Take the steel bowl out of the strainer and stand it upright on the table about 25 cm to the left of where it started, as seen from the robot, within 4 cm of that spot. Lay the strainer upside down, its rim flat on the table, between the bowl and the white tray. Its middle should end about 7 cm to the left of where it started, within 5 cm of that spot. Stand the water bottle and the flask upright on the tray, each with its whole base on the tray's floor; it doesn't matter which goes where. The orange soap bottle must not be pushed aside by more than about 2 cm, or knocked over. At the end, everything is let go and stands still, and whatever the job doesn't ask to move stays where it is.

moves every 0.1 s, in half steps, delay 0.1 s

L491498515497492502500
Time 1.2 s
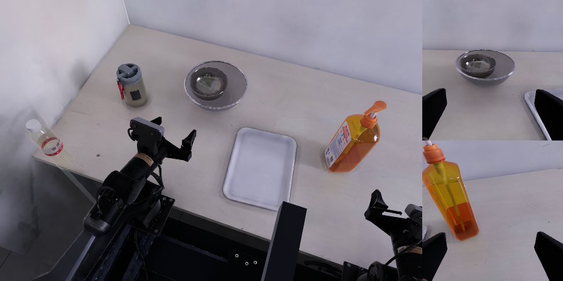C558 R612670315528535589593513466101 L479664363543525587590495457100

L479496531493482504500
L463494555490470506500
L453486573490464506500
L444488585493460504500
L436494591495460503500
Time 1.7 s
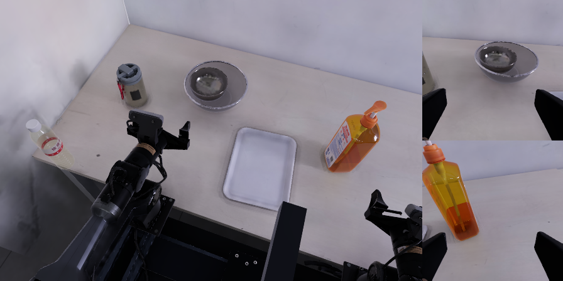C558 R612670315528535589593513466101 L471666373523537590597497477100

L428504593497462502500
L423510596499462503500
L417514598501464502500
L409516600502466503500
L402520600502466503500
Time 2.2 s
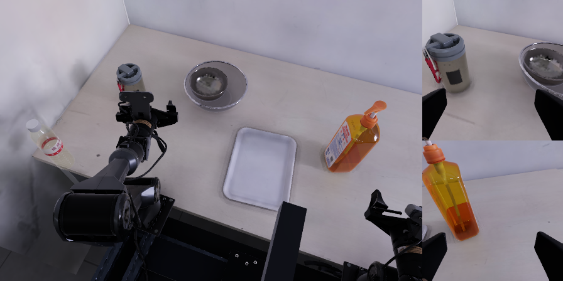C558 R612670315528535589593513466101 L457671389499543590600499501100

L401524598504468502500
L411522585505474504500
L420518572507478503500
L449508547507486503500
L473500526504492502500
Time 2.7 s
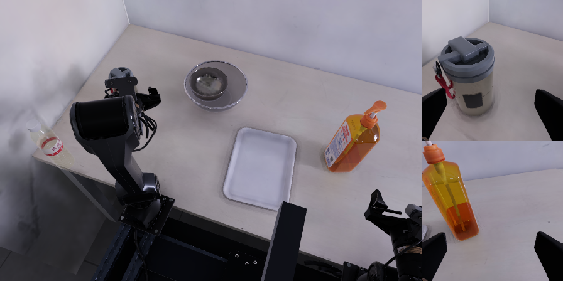C558 R612670315528535589593513466101 L439679406482545588598500520100

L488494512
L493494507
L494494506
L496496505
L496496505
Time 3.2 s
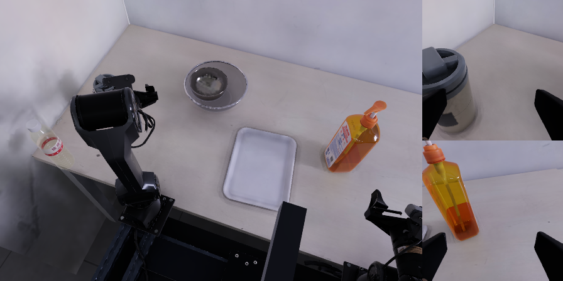C558 R612670315528535589593513466101 L437679407480544588597500522100

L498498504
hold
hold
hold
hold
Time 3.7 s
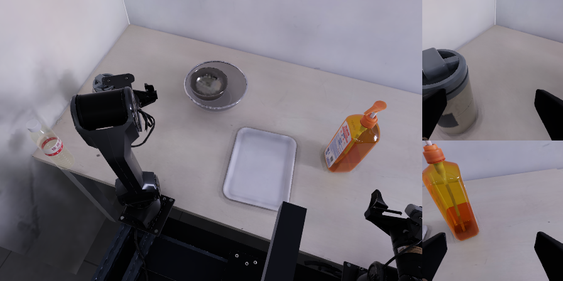C558 R612670315528535589593513466101 L437679408479544588597500523100

L502494487
L503488477
L493488462502494499500
L483490449500490500500
L462500446497484499500
L445506449497478499500
L443510457497478499500
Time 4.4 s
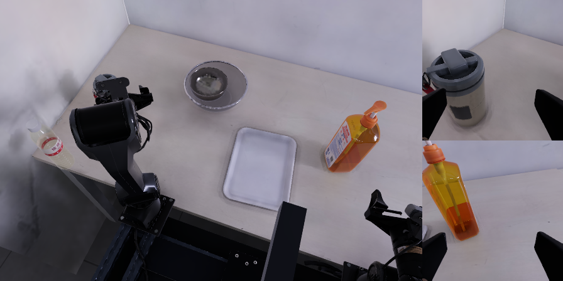C558 R612670315528535589593513466101 L432676402473541587595500530100

L450510465497480499500
L471504476499488498500
L489502486
L499502491
L505502492
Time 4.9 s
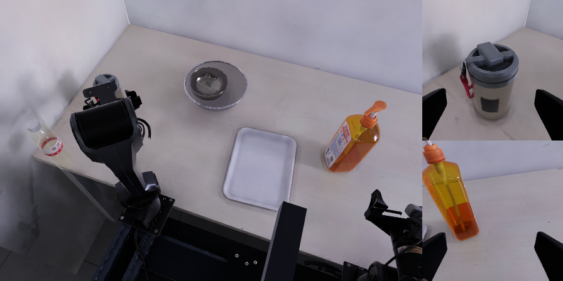C558 R612670315528535589593513466101 L424677397463543583592500540100

L505502492
L505502492
L504502495
L503500498
hold
hold
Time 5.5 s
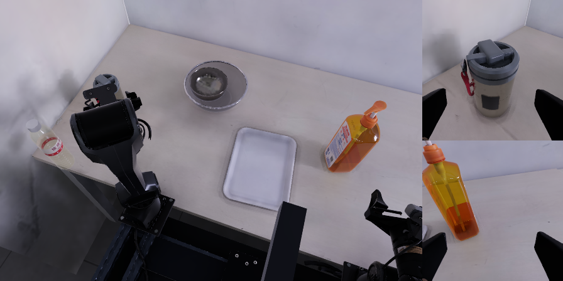C558 R612670315528535589593513466101 L424677396464543583591500540100

hold
hold
hold
L491508515501500502500
L483516529504498502500
L472526550
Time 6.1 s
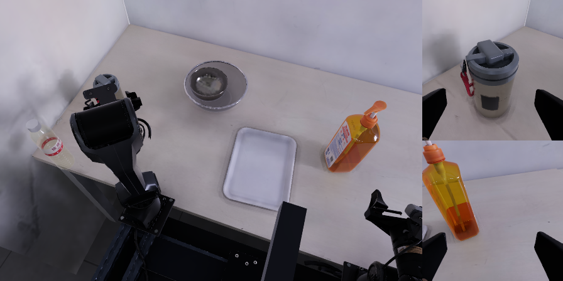C558 R612670315528535589593513466101 L424678397464543583592500540100

L462528565507498503500
L461528571507498503500
L464526571505498504500
L471522560
L476520550
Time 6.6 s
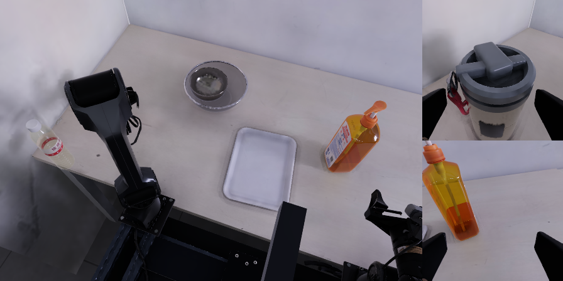C558 R612670315528535589593513466101 L418684409463541583591500541100

L480514533
L484510524
L491506515502498499460
L495504510500498500460
L495504508500498500460
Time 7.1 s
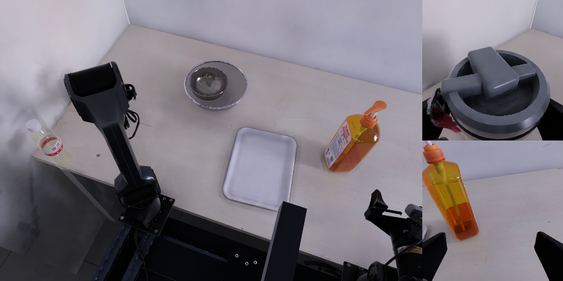C558 R612670315528535589593513466101 L416686414463540584591500541082

L494504506500500500460
L493504504500498500460
L494504506500498500460
L496478505
L497452502
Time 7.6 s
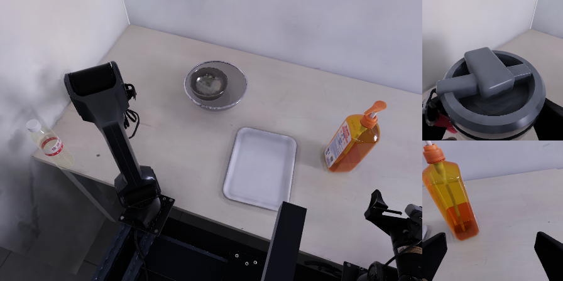C558 R612670315528535589593513466101 L415686415463540584591501540078

L497418499
L497386502
L496372509509500504490
L496378509510500505490
L497414507510500505490
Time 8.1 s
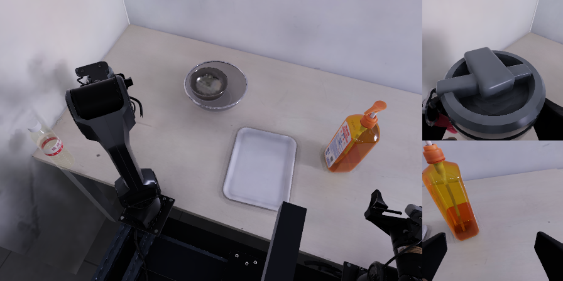C558 R612670315528535589593513466101 L415674414463544582591500541078

L498444504508500505490
L496462505509500504490
L496464505509500504490
L495460508510500505490
L496460509510500505490
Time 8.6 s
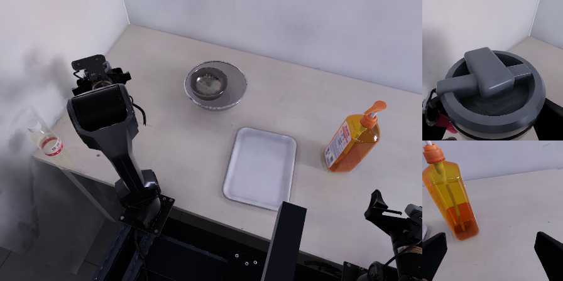C558 R612670315528535589593513466101 L415670414463545581591500542078

L497466507510502505490
L499478505507502503490
L499488503
L499492503
L499494503
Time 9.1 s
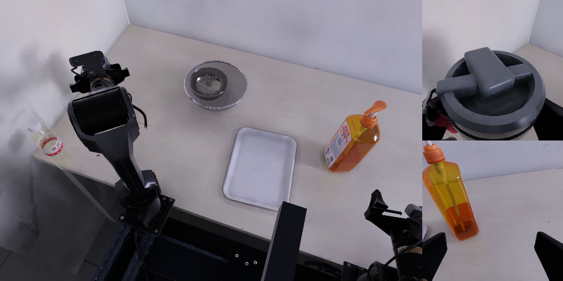C558 R612670315528535589593513466101 L415666415463542583591500541078

L500498500
hold
hold
hold
hold
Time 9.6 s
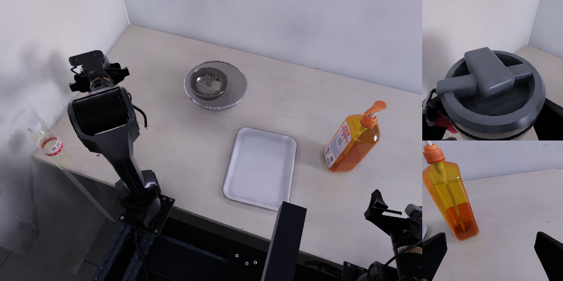C558 R612670315528535589593513466101 L415665415463541583591500541078

hold
L533504492500506500490
L563506485500514500490
L606512470498526501490
L633518461497534499490
L648522452497540499490
L656524445497544499490
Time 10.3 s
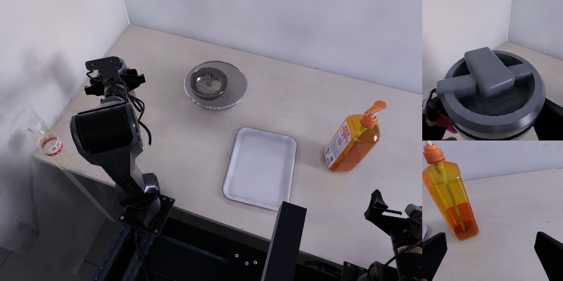C558 R612670315528535589593513466101 L432665410475540588596500527078

L658522441498550501490
L657522439498552501490
L657522439498556501490
L656522437498558501490
L656522437498560501490
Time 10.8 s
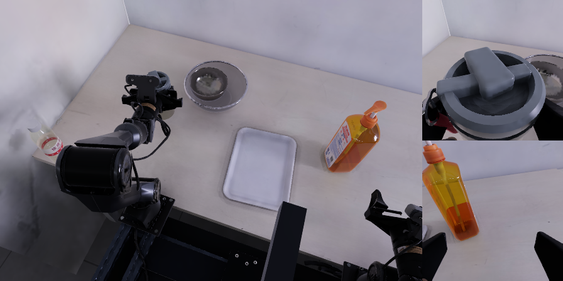C558 R612670315528535589593513466101 L465668398509539592599500490078

L655522436497562502490
L654522437497562502490
L655520438498560501490
L654522441497558502490
L654524441495556503490
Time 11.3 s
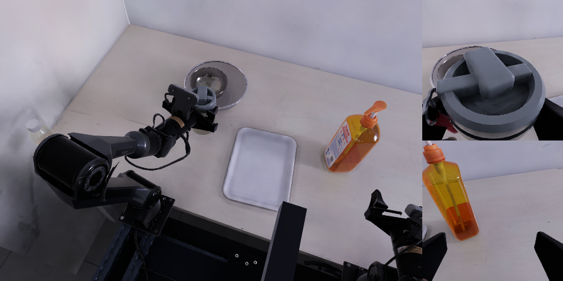C558 R612670315528535589593513466101 L499670385549538578584501446078

L656520445497552502490
L658516444498550501490
L647524445498544501490
L635534448498538501490
L603550458499530503490
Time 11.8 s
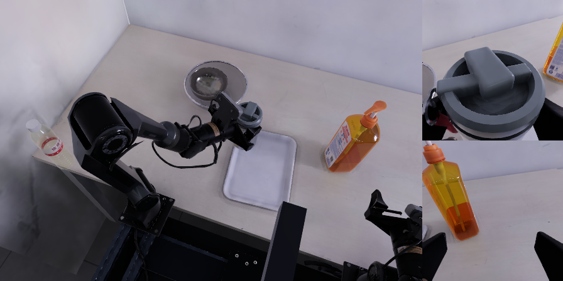C558 R612670315528535589593513466101 L531673373574539555559500419078

L577560465499522503490
L543562478498512504490
L522560486498506504490
L507546493
L503536493
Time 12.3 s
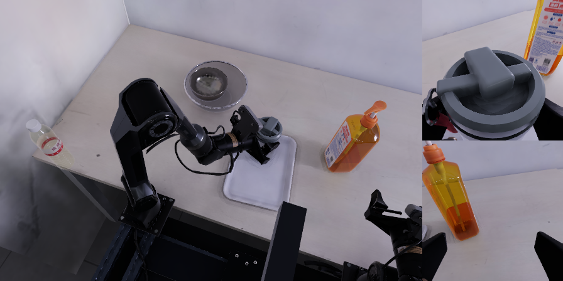C558 R612670315528535589593513466101 L543683369580540546549501413078

L500524493498502501522
L499520494499502503522
L496520493498502504518
L492532491495500510500
L489538490494500513500
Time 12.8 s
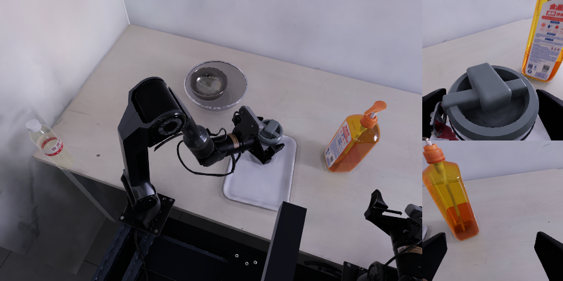C558 R612670315528535589593513466101 L545681369582534546549501413099

L489538490492500514500
L490536492494500513500
L490530495495500510500
L492522495495500508500
L493512497
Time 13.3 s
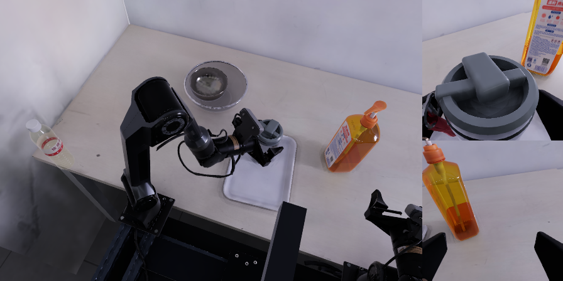C558 R612670315528535589593513466101 L545685368581538545548501412099

L495506499
L497504499
hold
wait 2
L477488489
L455478476
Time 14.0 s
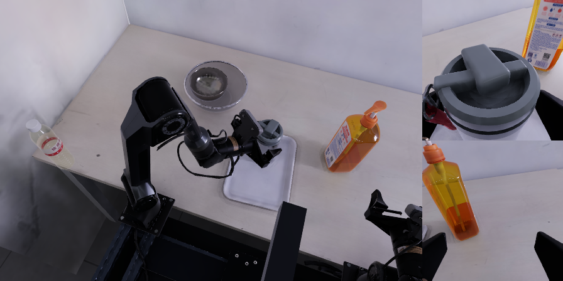C558 R612670315528535589593513466101 L543686368580540544548501412099

L428466467500498500500
L414456463501496502500
L410466483496490509493
L408478502494484518493
L418494538488478531486
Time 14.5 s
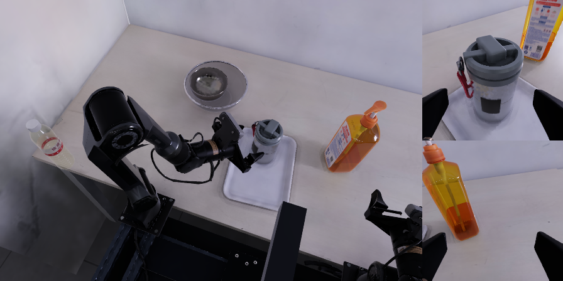C558 R612670315528535589593513466101 L528680362577544546551501414095

L428504563483474538489
L448502591479472543483
L464494606478474544487
L476488625476474545482
L479492635471476548487
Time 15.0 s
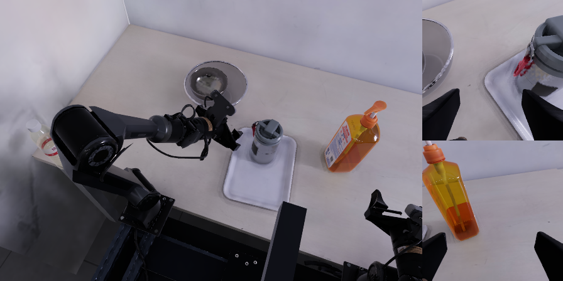C558 R612670315528535589593513466101 L516681378552568551566507425067

L484494634469482545485
L484492631467482541490
L483492623469484538492
L481490615471486534500
L480492594476490529500
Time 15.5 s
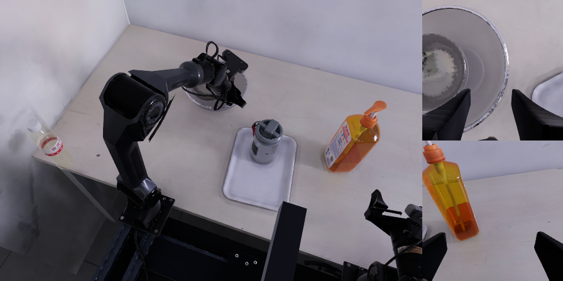C558 R612670315528535589593513466101 L513680408519591537574511434046

L480492578480492524500
L483494545489496516500
L487494522496498509500
L491494508
L494492506
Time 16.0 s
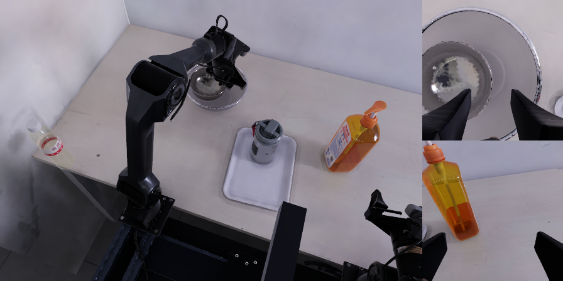C558 R612670315528535589593513466101 L511681417509595529575513436046

L497490507
L497490507
L496492505
L498496504
hold
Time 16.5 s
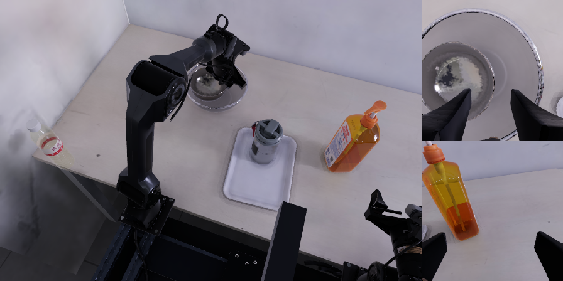C558 R612670315528535589593513466101 L511680418508595529575514435046

hold
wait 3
L499516505
L498534513499498498500
L498554520499498498494
L499570522500498500494
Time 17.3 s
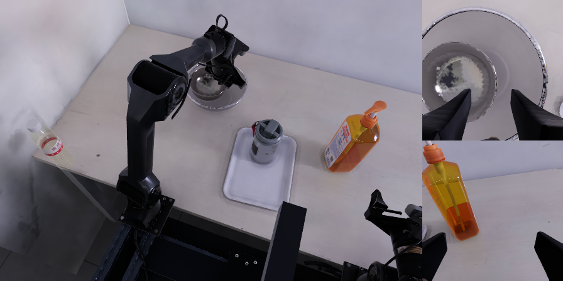C558 R612670315528535589593513466101 L510683420507595529576514436043

L502576515
L504574510
L501560506
L502548503
L502534503
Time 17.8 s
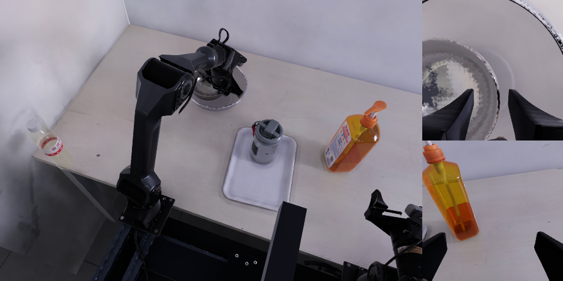C558 R612670315528535589593513466101 L510695421506596528575514436040

L502526503
L501516502501498497460
L500510500501498497460
L500508500501498497476
L502508499501498497494
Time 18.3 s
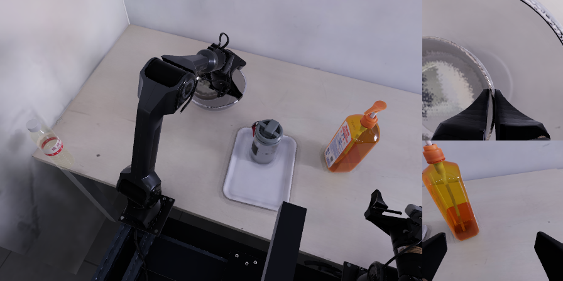C558 R612670315528535589593513466101 L510698422507596529575514436007

L502506499501498497494
L502506499501498497494
L501478497
L501450497
L501410497
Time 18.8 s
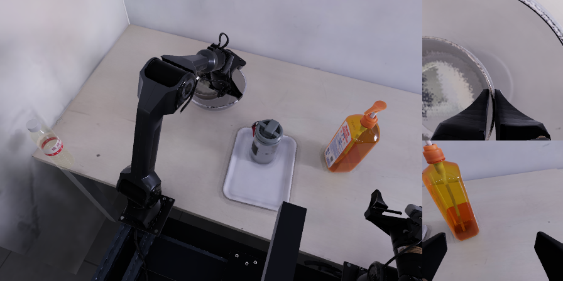C558 R612670315528535589593513466101 L510698422507595529575514436007

L502372499
L506358506505500497494
L507362507507502496494
L505404504505504497494
L504442500
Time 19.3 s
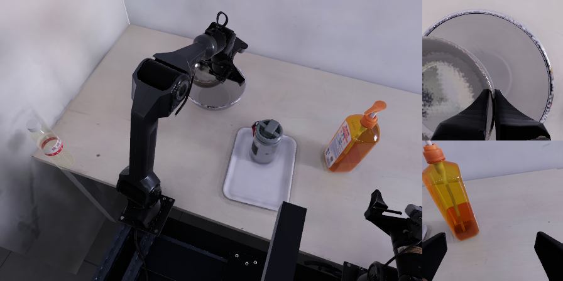C558 R612670315528535589593513466101 L510681422506596527577514437007

L503462498
L503468501
L504468502505502497494
L505468504505502497494
L505472504505500497494
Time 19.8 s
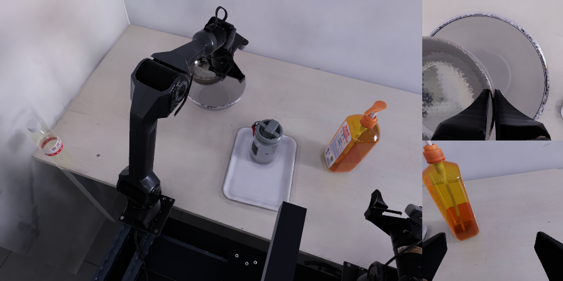C558 R612670315528535589593513466101 L510678422506596527576513436007

L504478502
L503488501
hold
hold
hold
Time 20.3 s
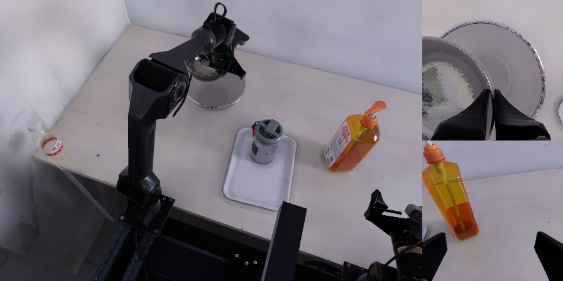C558 R612670315528535589593513466101 L510675422507596529576514437007

L472494512500492500494
L446488526500486500494
L408486545500476500494
L381486559501468502494
L366504565501466502494
L363524567500464500494
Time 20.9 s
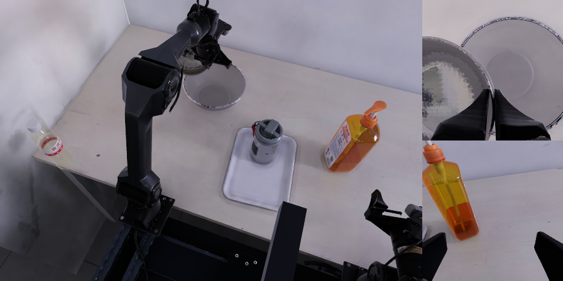C558 R612670315528535589593513466101 L493671431503595531586514451007

L365554566498466501494
L367574567497468502494
L376584566498472501494
L382588565500476500494
L406590553503480501494
